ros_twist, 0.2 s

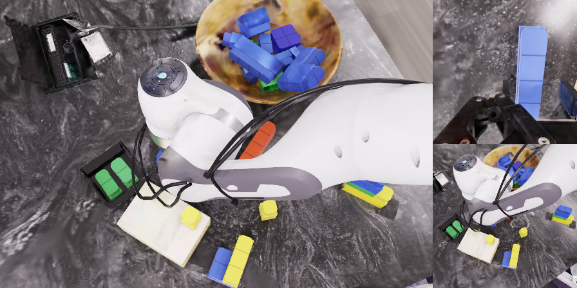R 518 263 59, 0 1 -100, -57 82 1, 58. Camera 204 358 930, 33 -19 -92, -51 -86 0

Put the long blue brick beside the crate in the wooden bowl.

twist: {linear: {x: -0.001, y: -0.002, z: -0.050}, angular: {x: 0.00, y: 0.00, z: 0.00}}
gripper: {position: 0.058}
